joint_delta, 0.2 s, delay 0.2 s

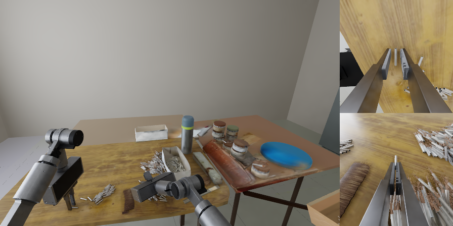R joints 154 -116 -104 -29 9 40 -10, 721 124 23, 68 48 -55, 59 -81 1, 2. L joints -140 -97 93 -70 3 121 -91, 609 387 16, 1 1 -100, 100 -7 1, 15. Torso joints 554. Base. Camera 128 1 581, 94 0 -34, 0 -100 1

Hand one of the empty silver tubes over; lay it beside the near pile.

R499500500504500495499498 L503500500501500496500499
